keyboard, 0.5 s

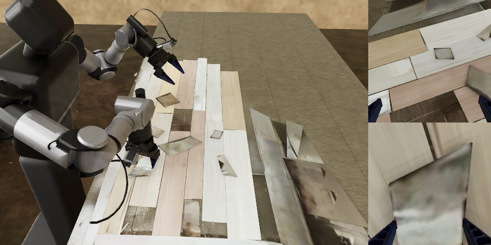R -162 854 887, 0 100 0, -94 0 35, 69. L -30 637 1205, 75 60 -29, -37 2 -93, 103. Camera 875, 0 59 81, 100 1 0

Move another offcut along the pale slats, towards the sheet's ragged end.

R> a2 r9 s6 z15 L> a32 f47 s22 i4 e3 j8 x35
